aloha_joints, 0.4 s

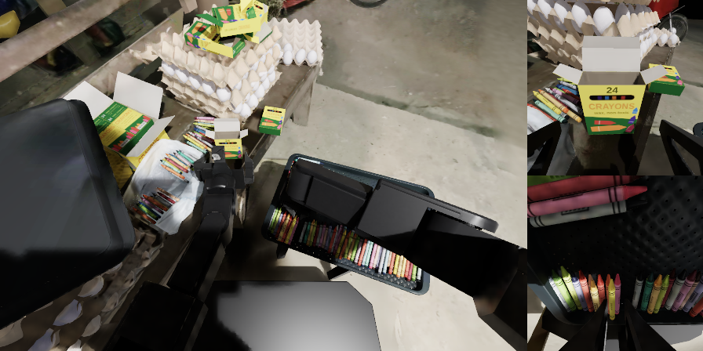R joints -34 11 69 -70 -71 -75 65, 459 -77 -33, -22 1 -98, -39 -92 8, 16. L joints 1 1 -17 79 3 18 -4, 586 122 69, 97 2 -24, 2 -100 1, 99. Torso joints 194. Base. Camera 219 24 596, 50 0 -86, 1 -100 1
[0.021, 0.014, -0.304, 1.387, 0.061, 0.323, -0.067, 0.99, -0.588, 0.185, 1.202, -1.221, -1.236, -1.313, 1.134, 0.16, 0.194, 0.000, 0.000, 0.000]

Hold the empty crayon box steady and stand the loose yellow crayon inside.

[0.077, 0.013, -0.304, 1.320, 0.070, 0.324, -0.049, 0.99, -0.588, 0.169, 1.199, -1.203, -1.235, -1.305, 1.128, 0.17, 0.194, 0.000, 0.000, 0.000]
